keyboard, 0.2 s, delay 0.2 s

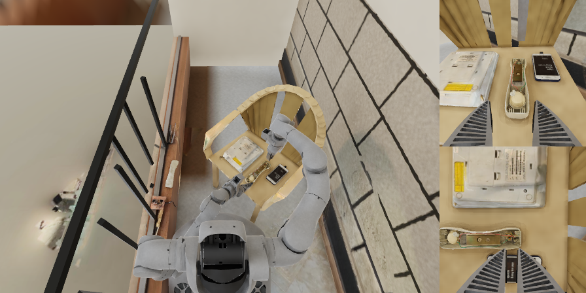R 314 1186 735, -1 100 4, 72 -2 70, 16. L 165 1233 612, 53 59 61, 73 5 -68, 71. Camera 1352, 1 82 57, 100 -1 0

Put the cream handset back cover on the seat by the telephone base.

R> d1 s2 L> a4 r3 s1 q1
